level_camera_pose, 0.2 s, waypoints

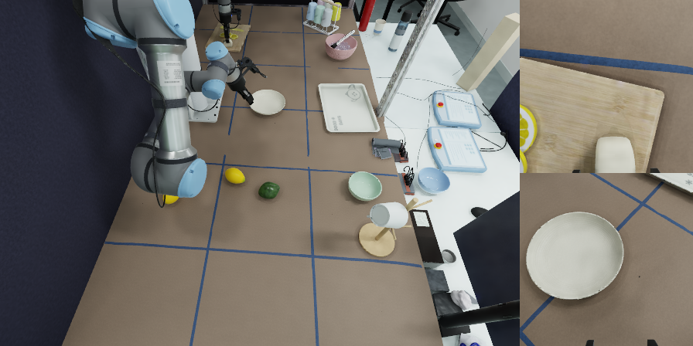R -57 818 974, 33 91 24, 58 0 -81, 48. L -212 939 1712, 0 100 -1, 4 -1 -100, 62. Camera 1000, 0 82 57, 100 0 0
R486705493533591524558500419048 L447735678500600499504499400062

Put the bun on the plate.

R486705493533591523558500419048 L447740678500600499504499400062
